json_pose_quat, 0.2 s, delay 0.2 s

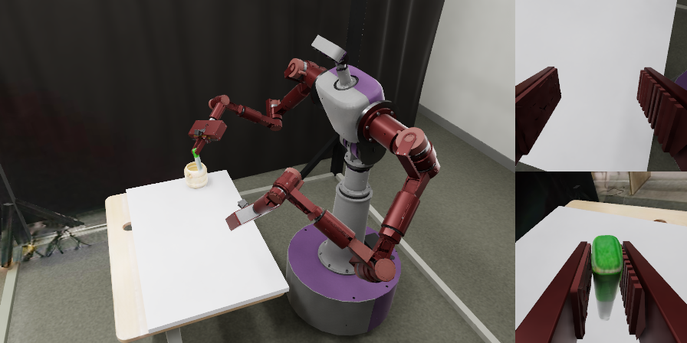R 631 -310 237, 65 62 -44, 56 -79 -27, 15. L 597 187 235, 17 -62 -77, -96 -27 1, 49. Camera 920 1184 1155, -30 -77 -56, -93 36 0
{"right": {"position": [0.631, -0.310, 0.237], "rotation": [0.268, -0.828, -0.189, -0.455], "gripper": 0.015}, "left": {"position": [0.597, 0.187, 0.235], "rotation": [0.210, 0.749, -0.568, 0.270], "gripper": 0.049}}

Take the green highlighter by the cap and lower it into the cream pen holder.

{"right": {"position": [0.623, -0.397, 0.227], "rotation": [0.201, -0.804, -0.314, -0.463], "gripper": 0.000}, "left": {"rotation": [0.211, 0.749, -0.568, 0.270], "gripper": 0.050}}
